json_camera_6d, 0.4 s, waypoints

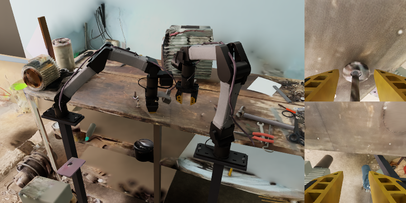R 159 1 1162, 1 85 52, 96 14 -25, 38. L -4 38 1308, -3 85 53, 10 53 -84, 53. Camera 735, -1 -85 -52
{"right": {"position": [0.159, 0.001, 1.162], "rotation": [0.287, -0.501, 0.817, 0.958, 0.142, -0.249], "gripper": 0.038}, "left": {"position": [-0.004, 0.038, 1.308], "rotation": [0.995, -0.028, 0.099, 0.099, 0.531, -0.842], "gripper": 0.053}}

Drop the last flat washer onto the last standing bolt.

{"right": {"position": [0.159, 0.001, 1.162], "rotation": [0.287, -0.502, 0.816, 0.958, 0.141, -0.250], "gripper": 0.038}, "left": {"position": [-0.003, 0.019, 1.296], "rotation": [0.995, -0.029, 0.098, 0.099, 0.531, -0.842], "gripper": 0.052}}
